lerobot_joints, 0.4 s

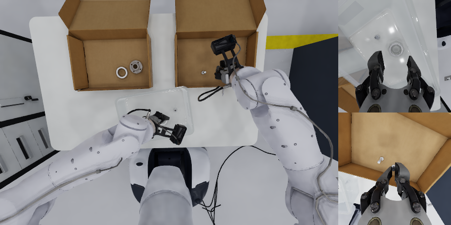R joints -19 -59 5 -58 -9 8 59, 591 -231 98, 31 10 -94, 32 -95 0, 6. L joints 19 -65 4 -84 33 -48 -51, 379 5 78, -13 -32 -94, -93 37 0, 59. Camera 546 -31 710, -19 0 -98, -3 -100 1
{"right_j1.pos": -18.9, "right_j2.pos": -58.7, "right_j3.pos": 5.2, "right_j4.pos": -58.1, "right_j5.pos": -9.0, "right_j6.pos": 7.8, "right_j7.pos": 59.4, "right_grip.pos": 6, "left_j1.pos": 19.4, "left_j2.pos": -65.5, "left_j3.pos": 3.7, "left_j4.pos": -84.3, "left_j5.pos": 32.8, "left_j6.pos": -47.9, "left_j7.pos": -51.1, "left_grip.pos": 54}

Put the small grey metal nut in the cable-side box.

{"right_j1.pos": -20.3, "right_j2.pos": -60.0, "right_j3.pos": 5.4, "right_j4.pos": -55.4, "right_j5.pos": -8.9, "right_j6.pos": 8.4, "right_j7.pos": 57.2, "right_grip.pos": 0, "left_j1.pos": 17.5, "left_j2.pos": -67.3, "left_j3.pos": 8.1, "left_j4.pos": -82.1, "left_j5.pos": 35.4, "left_j6.pos": -49.5, "left_j7.pos": -45.2, "left_grip.pos": 54}
